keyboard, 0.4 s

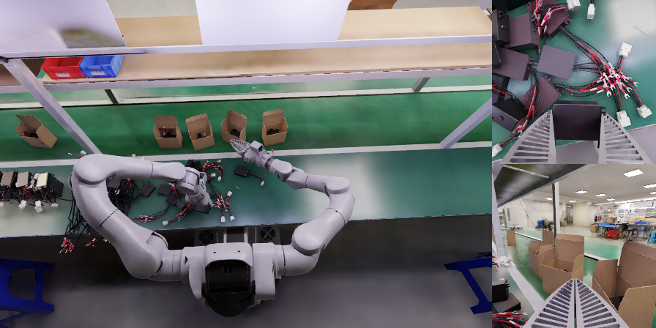R -78 1162 804, -77 16 62, 63 0 78, 0. L -214 1224 471, 2 100 7, 98 0 -21, 68. Camera 1310, 0 87 50, 100 0 0

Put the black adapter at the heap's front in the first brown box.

L> a3 r34 w44 i4 q4 x6
